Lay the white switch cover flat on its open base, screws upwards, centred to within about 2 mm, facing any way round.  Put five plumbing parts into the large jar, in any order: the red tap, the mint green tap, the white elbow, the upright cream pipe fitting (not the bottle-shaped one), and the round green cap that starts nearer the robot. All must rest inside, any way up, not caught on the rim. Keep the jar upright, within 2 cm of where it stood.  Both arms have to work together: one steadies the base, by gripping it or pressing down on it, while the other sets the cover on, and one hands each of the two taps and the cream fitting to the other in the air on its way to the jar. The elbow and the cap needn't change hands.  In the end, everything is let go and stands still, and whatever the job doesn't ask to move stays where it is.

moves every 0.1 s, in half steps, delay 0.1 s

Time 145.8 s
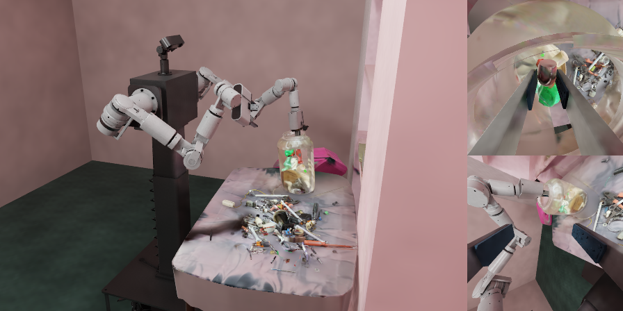C520 R527621706548552571495582443085e461640637 L586675751512598482463487408029e535632804

L500500500500500500505
hold
hold
hold
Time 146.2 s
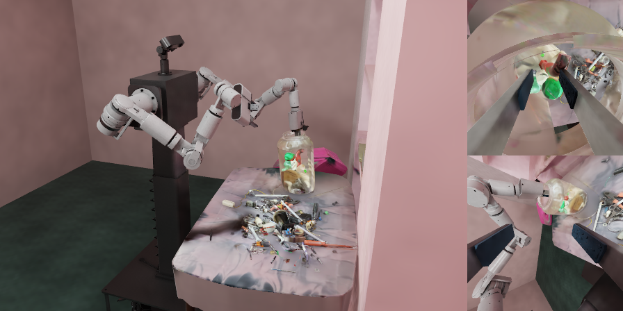C520 R527621706548552571495582443085e461640637 L586675751512598482463487408038e535632804

hold
hold
hold
hold
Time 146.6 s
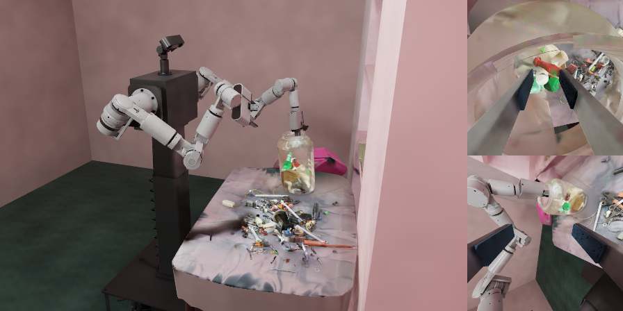C520 R527621706548552571495582443085e461640637 L586675751512598482463487408038e535632804

hold
hold
L493460503e507480495
L474370510499498503500e520434486
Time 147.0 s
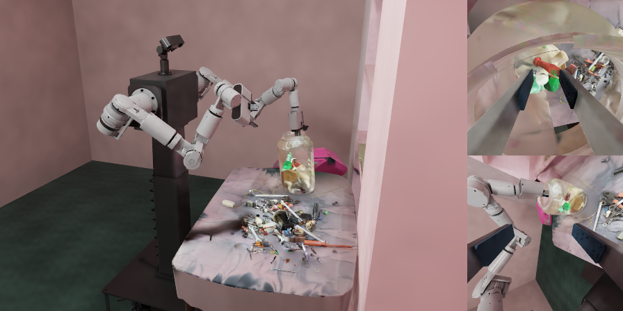C520 R527621706548552571495582443085e461640637 L585672752512598483463489408038e536628804

L458312520500500500500e527398481
L465346520e518414487
L483434511e506464493
L498486501
